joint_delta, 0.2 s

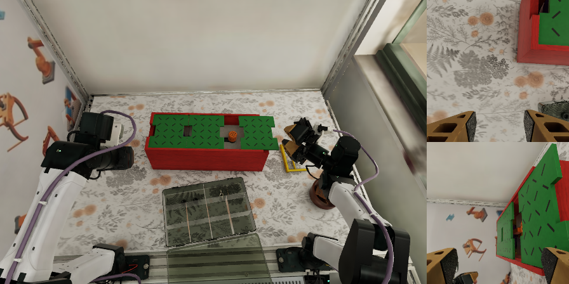R joints -15 69 29 30 -58 76, 338 -249 219, 73 68 -10, 0 -15 -99, 68. L joints -12 68 76 -70 -7 -9, 268 269 238, 48 0 -87, 0 -100 0, 40. Camera -102 16 879, 54 -3 -84, -5 -100 1

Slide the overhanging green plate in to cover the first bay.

R541477569296593410501 L500500500500500500501
